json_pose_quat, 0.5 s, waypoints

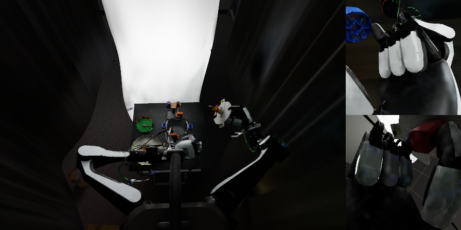R 450 -288 257, 15 88 45, -98 20 -5, 26, tips 39 97 69, 43 48 76, 23 76 1, 39 72 -12, 53 71 -25. L 294 -104 225, 25 -58 -78, -23 -81 53, 44, tips 32 -108 77, 36 -41 85, 15 -76 10, 30 -76 -4, 44 -76 -15. Camera -127 35 1157, 54 -3 -84, -4 -100 1
{"right": {"position": [0.450, -0.288, 0.257], "rotation": [0.666, -0.351, 0.393, 0.528], "gripper": 0.026, "thumb": [0.039, 0.097, 0.069], "index": [0.043, 0.048, 0.076], "middle": [0.023, 0.076, 0.001], "ring": [0.039, 0.072, -0.012], "little": [0.053, 0.071, -0.025]}, "left": {"position": [0.294, -0.104, 0.225], "rotation": [0.296, 0.940, -0.075, 0.154], "gripper": 0.044, "thumb": [0.032, -0.108, 0.077], "index": [0.036, -0.041, 0.085], "middle": [0.015, -0.076, 0.010], "ring": [0.030, -0.076, -0.004], "little": [0.044, -0.076, -0.015]}}

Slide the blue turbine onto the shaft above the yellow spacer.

{"right": {"position": [0.373, -0.174, 0.208], "rotation": [0.490, -0.442, 0.283, 0.696], "gripper": 0.000, "thumb": [0.040, 0.097, 0.068]}, "left": {"position": [0.304, -0.043, 0.280], "rotation": [0.324, 0.878, -0.267, 0.231], "gripper": 0.000, "ring": [0.031, -0.076, -0.004]}}
